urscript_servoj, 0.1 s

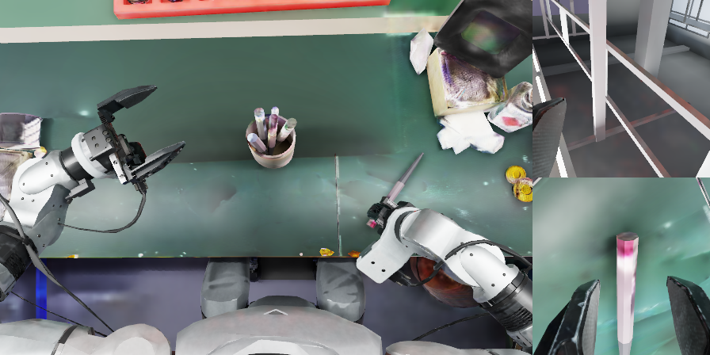R joints 0 -68 21 -37 -38 -11 68, 162 -176 38, 14 13 -98, 59 78 19, 36. L joints -67 94 -101 -5 81 43 52, 291 142 222, 47 -88 4, 88 47 -7, 82. Camera 156 -9 701, 12 4 -99, -1 -100 -4
servoj([0.0073, -1.1877, 0.3752, -0.6470, -0.6657, -0.1844, 1.1917]) # right
rq_move(142) # right
servoj([-1.1648, 1.6368, -1.7604, -0.0895, 1.4076, 0.7579, 0.9049]) # left
rq_move(2) # left

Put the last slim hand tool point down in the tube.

servoj([-0.0050, -1.1477, 0.4263, -0.5895, -0.7230, -0.2092, 1.1612]) # right
rq_move(143) # right
rq_move(0) # left
